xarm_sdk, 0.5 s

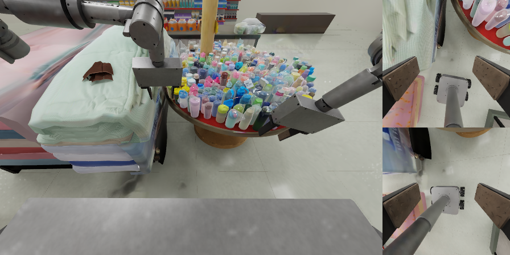R 378 -295 378, 18 28 -94, -4 -96 -29, 78. L 543 123 432, 32 13 -94, 18 -98 -8, 78. Base. Head 0 49. Camera 83 -1 751, 66 0 -75, 0 -100 0
right.set_servo_cartesian([378.2, -295.5, 378.4, -163.0, -9.3, -5.5])
right.set_gripper_position(850)
left.set_servo_cartesian([542.6, 122.5, 431.5, -175.3, -19.6, 8.7])
left.set_gripper_position(850)
base.move(0.0, 0.0, 0.0)
head.move(0.0, 48.7)

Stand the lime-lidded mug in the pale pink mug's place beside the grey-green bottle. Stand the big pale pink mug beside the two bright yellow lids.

right.set_servo_cartesian([378.1, -295.6, 378.4, -163.1, -9.3, -5.5])
left.set_servo_cartesian([542.6, 122.5, 431.7, -175.4, -19.4, 8.7])
base.move(22.5, -9.1, 0.7)
